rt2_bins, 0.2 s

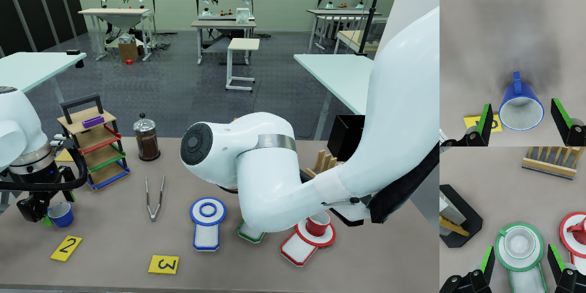R 392 -115 98, 51 -46 -73, -65 -76 3, 76. L 351 428 42, 1 0 -100, 98 -21 1, 79. Camera -94 1 563, 83 1 -57, 1 -100 1

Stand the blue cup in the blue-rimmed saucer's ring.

0 128 128 129 128 128 128 39 128 128 127 128 129 128 140
